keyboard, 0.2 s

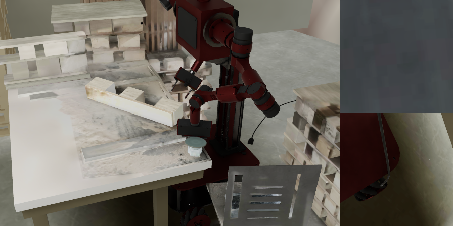R 60 1332 2324, -53 77 -37, -85 -51 14, 92. L 118 1216 1647, 3 95 30, 99 1 -12, 62. Camera 1270, 0 54 84, 100 0 0

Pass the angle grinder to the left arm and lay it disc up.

R> d5 f25 s2 i4 q10 j6 L> x44
